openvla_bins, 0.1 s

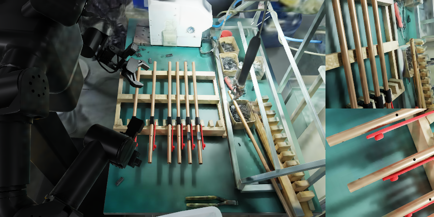R -112 202 999, 14 38 91, 90 33 -28, 29. L -69 -137 1217, 81 47 34, -22 79 -58, 107. Camera 1039, 0 -60 -80

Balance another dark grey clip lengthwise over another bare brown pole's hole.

119 133 125 130 133 133 71 128 128 128 128 128 128 255
